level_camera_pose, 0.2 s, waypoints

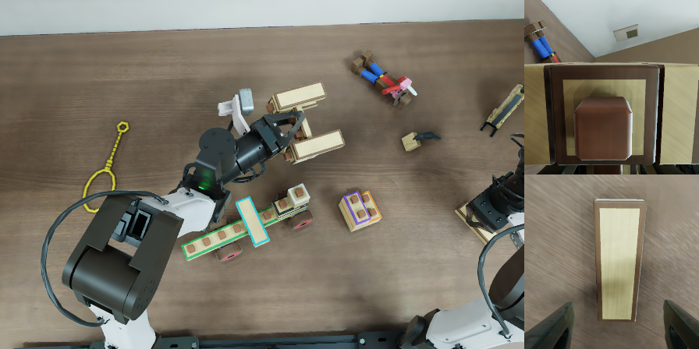R 441 843 236, 1 100 1, -80 1 -60, 52. L 62 726 379, 80 6 59, 20 -96 -18, 31. Camera 896, 0 94 35, 100 0 0
R610711309501600501420501440052 L516681345580506559520404482031

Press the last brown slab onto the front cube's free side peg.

R610714309501600501420501440053 L516681345580506559520404482000
